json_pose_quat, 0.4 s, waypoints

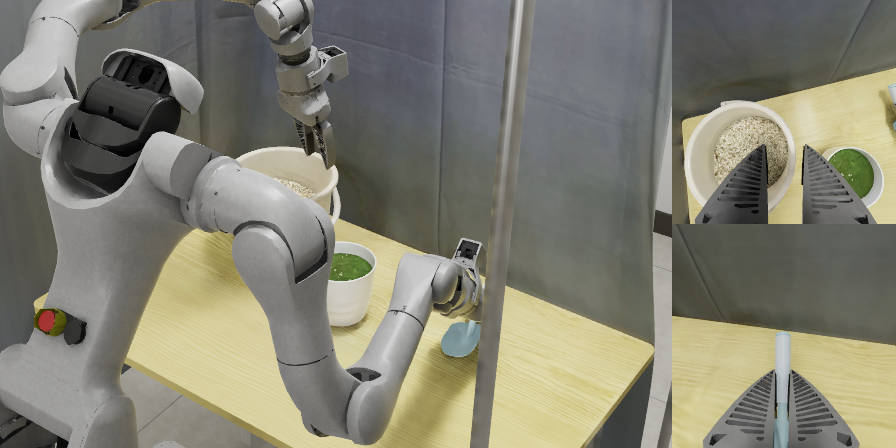R 605 -223 39, 74 11 -66, 14 -99 0, 16. L 592 131 257, 27 -1 -96, -27 -96 -7, 49. Camera -898 -911 1289, 69 47 -55, 56 -83 0
{"right": {"position": [0.605, -0.223, 0.039], "rotation": [0.030, -0.909, -0.063, -0.412], "gripper": 0.016}, "left": {"position": [0.592, 0.131, 0.257], "rotation": [0.015, -0.980, 0.142, -0.137], "gripper": 0.049}}

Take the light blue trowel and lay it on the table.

{"right": {"position": [0.606, -0.224, 0.022], "rotation": [0.028, -0.909, -0.061, -0.411], "gripper": 0.000}, "left": {"position": [0.588, 0.194, 0.186], "rotation": [0.011, -0.988, 0.073, -0.139], "gripper": 0.050}}
